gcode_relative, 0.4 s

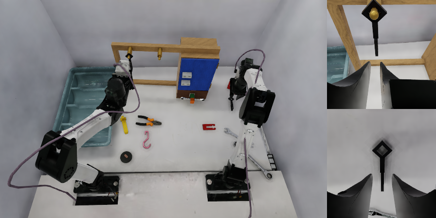R 462 -428 54, 22 -4 -97, -17 -99 0, 33. L 439 153 287, 100 -9 -1, -9 -100 0, 17. Camera -167 10 942, 53 -2 -85, -2 -100 1

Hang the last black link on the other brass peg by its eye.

T1 G91 G1 X0.3 Y0.0 Z-0.4 A0.0 B0.0 C0.0 S33.1
T2 G91 G1 X-0.3 Y-0.3 Z-0.7 A0.0 B0.0 C0.0 S17.4
